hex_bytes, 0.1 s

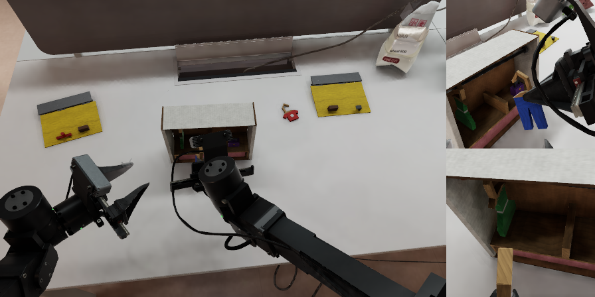R -49 618 323, -38 51 77, 92 24 30, 7. L -169 553 255, 73 17 66, 66 5 -75, 50. Camera 756, 0 87 50, 100 0 0

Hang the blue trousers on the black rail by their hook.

8047FD80D7C187C7CAFFF7FD8088088038047FB6C7
